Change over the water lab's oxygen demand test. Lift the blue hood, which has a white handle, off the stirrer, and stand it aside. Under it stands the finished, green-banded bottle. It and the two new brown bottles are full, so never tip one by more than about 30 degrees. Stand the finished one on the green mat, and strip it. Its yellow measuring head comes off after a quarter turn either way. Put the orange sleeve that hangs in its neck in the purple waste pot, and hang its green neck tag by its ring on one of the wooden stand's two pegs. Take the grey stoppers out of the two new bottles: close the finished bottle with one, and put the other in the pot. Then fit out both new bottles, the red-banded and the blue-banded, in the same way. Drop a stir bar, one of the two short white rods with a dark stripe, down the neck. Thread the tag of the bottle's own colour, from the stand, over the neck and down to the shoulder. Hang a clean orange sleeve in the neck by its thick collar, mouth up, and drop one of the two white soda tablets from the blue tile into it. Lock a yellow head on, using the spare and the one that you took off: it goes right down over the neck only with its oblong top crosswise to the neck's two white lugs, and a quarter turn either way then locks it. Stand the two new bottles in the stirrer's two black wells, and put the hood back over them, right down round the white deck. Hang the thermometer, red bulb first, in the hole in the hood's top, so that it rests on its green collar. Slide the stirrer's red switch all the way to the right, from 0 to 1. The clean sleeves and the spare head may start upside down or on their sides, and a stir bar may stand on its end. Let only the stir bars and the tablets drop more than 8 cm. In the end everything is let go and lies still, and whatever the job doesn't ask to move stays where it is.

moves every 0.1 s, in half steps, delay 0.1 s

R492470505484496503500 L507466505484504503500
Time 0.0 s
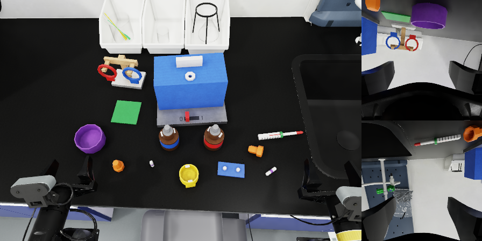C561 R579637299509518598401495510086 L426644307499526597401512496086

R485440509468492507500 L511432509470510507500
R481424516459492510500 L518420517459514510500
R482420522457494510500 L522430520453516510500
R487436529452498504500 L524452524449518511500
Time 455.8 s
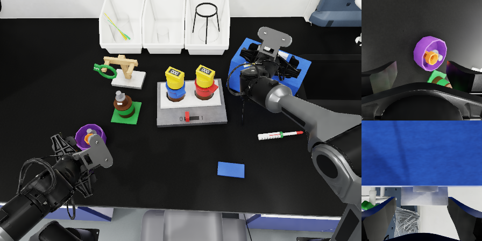C561 R565634382551540576417500555086 L427653311480580556461441571078

R502514518504498502500
R499510512
R499504508
R498502504
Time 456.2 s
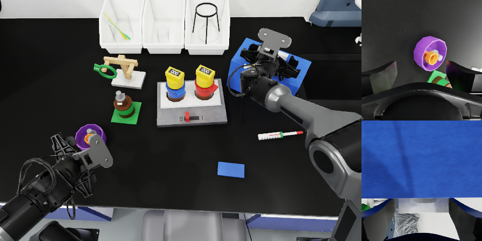C561 R566636384550539577416499555086 L427653311480580556461441571078

R498502502
R498502502
R498504502
R498504502
R498504502
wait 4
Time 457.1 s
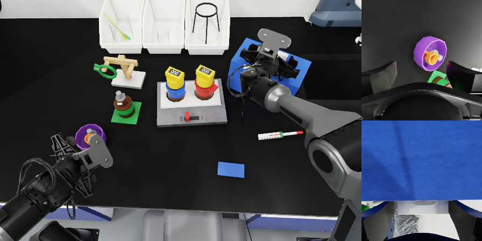C561 R566636384550539577416499554086 L427653311480580556461441571078

hold
hold
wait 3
R500498500500500500460
R500498500500500500460
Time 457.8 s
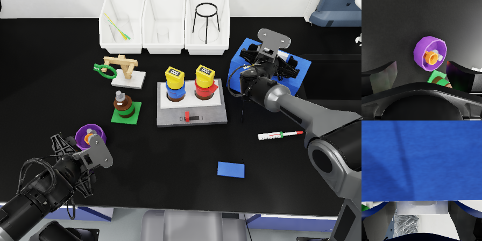C561 R565636385550539577416499554081 L427653311480580556461441571078

R500500500498500500460
R500500500500500500460
R500500500500502500460
R502472498502502500490
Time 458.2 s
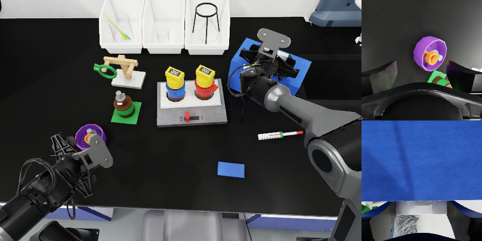C561 R565636385550539577416499554076 L427653311480580556461441571078

R504446498506502501490
R504434496
R505426493
R498422480502500498490
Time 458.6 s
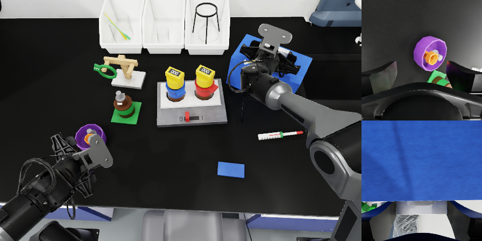C561 R565632385549539578416498554076 L427653311480580556461441571078

R489420467500496498490
R479414442498492498490
R469410426498486498490
R466416411498484498490
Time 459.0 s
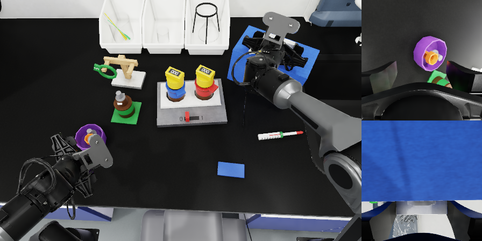C561 R563620380548538579415498553076 L427653311480580556461441571078

R465428405496482496490
R459436403496478496490
R453440404496476496490
R433432422498470498490
